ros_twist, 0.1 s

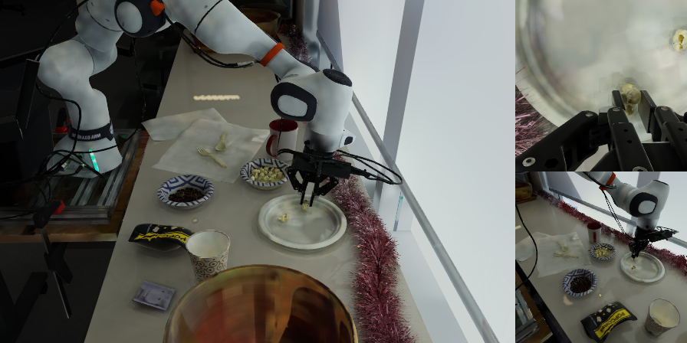R 619 -300 35, -14 2 -99, -97 18 15, 20. Camera 463 -1282 738, 2 85 -53, 100 -3 0

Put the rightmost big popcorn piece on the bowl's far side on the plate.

twist: {linear: {x: 0.006, y: -0.005, z: -0.011}, angular: {x: 0.00, y: 0.01, z: 0.05}}
gripper: {position: 0.021}
